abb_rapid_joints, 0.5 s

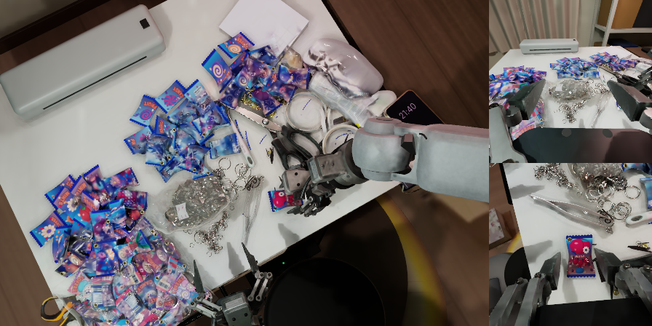R joints 48 71 -103 75 87 -24 -33, 582 42 22, 10 46 -88, 98 -22 0, 52. L joints 59 -44 -17 -131 -56 32 -33, 541 213 146, 95 -15 -27, -15 -99 1, 88. Camera 450 210 1214, 20 -11 -98, -48 -88 0
T_ROB_R: MoveAbsJ [48.4,71.2,-102.9,74.8,86.9,-24.0,-32.6], vmax, fine, tool0;
T_ROB_R: g_MoveTo 52.3;
T_ROB_L: MoveAbsJ [58.8,-43.8,-16.5,-131.4,-55.6,32.3,-32.8], vmax, fine, tool0;
T_ROB_L: g_MoveTo 88.2;

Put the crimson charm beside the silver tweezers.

T_ROB_R: MoveAbsJ [47.1,71.6,-103.5,74.2,86.8,-23.0,-31.8], vmax, fine, tool0;
T_ROB_R: g_MoveTo 51.2;
